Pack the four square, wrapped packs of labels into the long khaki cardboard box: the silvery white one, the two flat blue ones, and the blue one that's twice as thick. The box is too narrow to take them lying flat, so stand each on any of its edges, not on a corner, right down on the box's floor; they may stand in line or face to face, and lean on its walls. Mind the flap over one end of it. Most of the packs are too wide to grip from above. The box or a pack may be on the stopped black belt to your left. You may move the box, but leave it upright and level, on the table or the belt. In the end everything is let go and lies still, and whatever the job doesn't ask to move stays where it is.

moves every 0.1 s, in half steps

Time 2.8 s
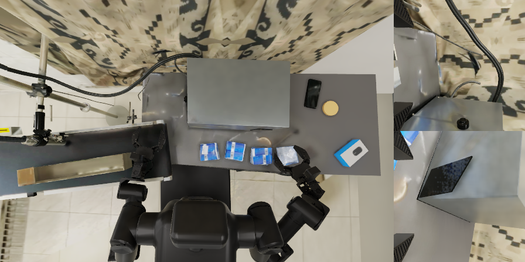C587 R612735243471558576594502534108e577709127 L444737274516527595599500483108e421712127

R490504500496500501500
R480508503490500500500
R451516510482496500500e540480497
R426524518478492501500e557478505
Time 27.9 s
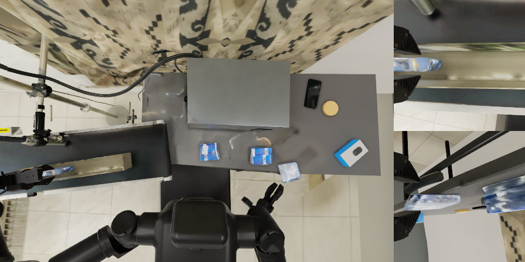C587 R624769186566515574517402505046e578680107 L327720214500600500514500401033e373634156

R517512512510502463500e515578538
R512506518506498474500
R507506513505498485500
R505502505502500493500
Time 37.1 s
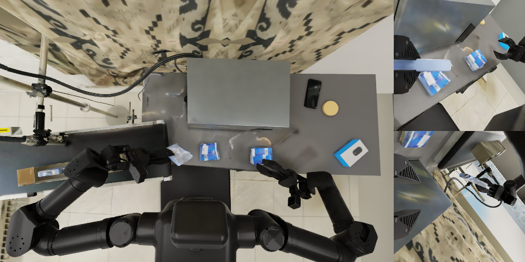C587 R576716224412495548532420550043e631662158 L470704235573568505465545418014e366658172

R508506500 L363464496481474523490
R504504499 L361466496483472523490e518500403
R504504499e505486513 L360468492483472523490e521510415
R504506499e506484515 L363468487484472518490
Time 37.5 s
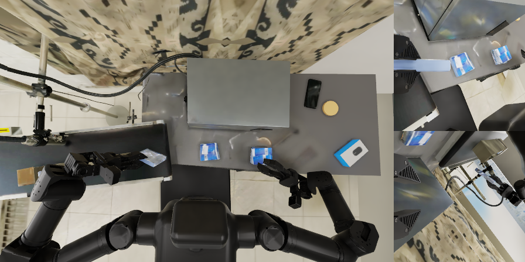C587 R577716224413495548532419550043e631661158 L441698232560580506475526407014e369655153

R499510494 L363472485484472518490
R501508496 L360478482484470518490
R501506498 L360480480484470518490
R502504500 L363488477483470516490
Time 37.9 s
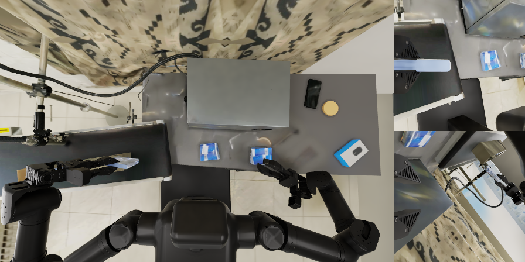C587 R577716224412495548532419550043e632660160 L412694227547588506492511401014e374653143

R502504500 L365494477483470516490
R500506498e503488512 L390502477485474514490
R500506498e503488514 L415508481488476511490e517456484
R499508494 L452514487492482508490e515450486
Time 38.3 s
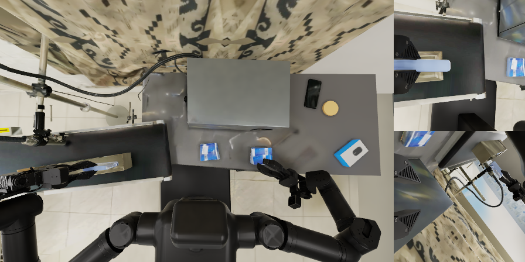C587 R577716224412495548532419550043e632659161 L392695223537593505509502400014e377648139

R503506497 L475516491491486506490
R502506500 L493508496495494503490
R502506500
R501506498
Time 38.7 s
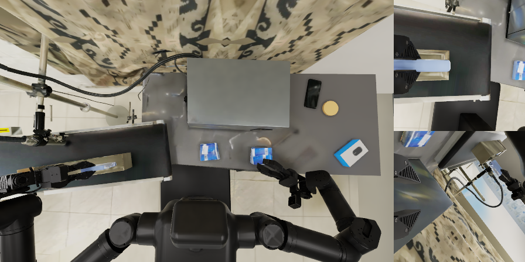C587 R577716224412496548531419550043e632659161 L390696222535594504514499401014e378645138

R503506497
R503506497
R504506499
R504506499
R502506500
R501506498
R501506498
R501506498
R502506500
R503506497
R502504500
R502504500
R502504500
R502504500
R502504500
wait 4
L506510501
L511520504
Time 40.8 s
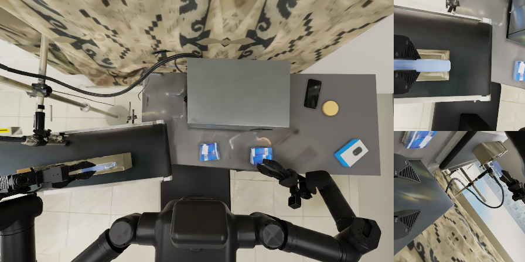C587 R577717224412496548531419550043e632659161 L391697223535594504514499401014e378644138

L509552502
L502578500e502488501
L503588495e499490504
L502588493
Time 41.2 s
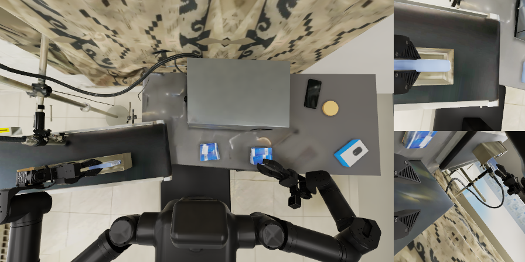C587 R577717224412496548531419550043e632659161 L391712223534594505514500401014e378644139

L505588497
L505588497
L503566495
L503546495
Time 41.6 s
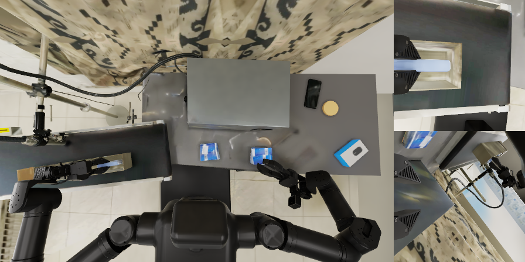C587 R577717224412496548531419550043e632659161 L391728223534594504514499401014e376645141

L502522500
L502506500
hold
hold
R504512499500494500508 L500502500502500500514
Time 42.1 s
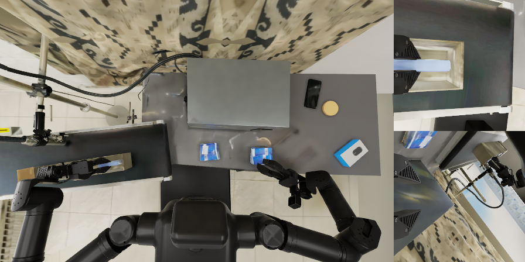C587 R577717224412496547531419551044e632659163 L391729223535594504514499401015e375646142

R506524499500488500508 L502500500502500500513
R492558492493482496524 L500500500500500500510
R477588483484478492521
R474610475468482485536 L500490500
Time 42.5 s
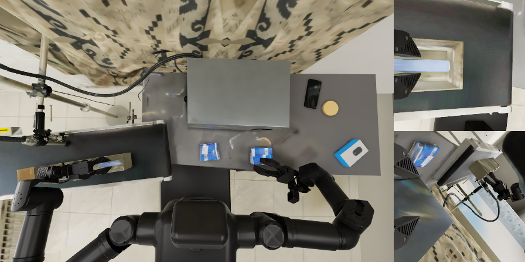C587 R575731222407504536520423561069e633663175 L391729223535594504513499401025e376646141

R475624471454486478527 L500480500
R497602478451492477532 L500462502
R513574487454496478521 L500448502
R528548497462500480515 L499458502
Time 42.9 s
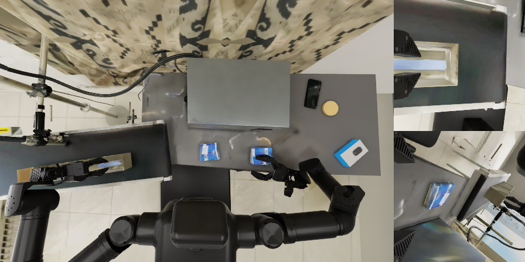C587 R575750219408530526506446584103e632666185 L391721222535594504514499401025e377645140

R532532503469500483507 L499474502
R535520508476502485500 L500488502
R535514510480502486500 L500496502
R535508510480502486500
